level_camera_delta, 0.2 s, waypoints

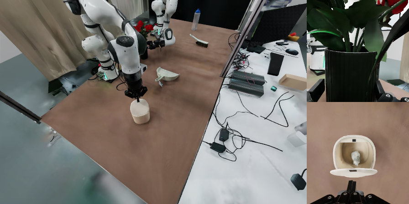R -110 569 460, 1 100 -2, 97 0 26, 0. L -116 691 1316, -96 0 -27, -27 1 96, 85. Camera 830, -2 79 61, 100 3 0

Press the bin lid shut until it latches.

R497534512502501501499 L500504502501500500459
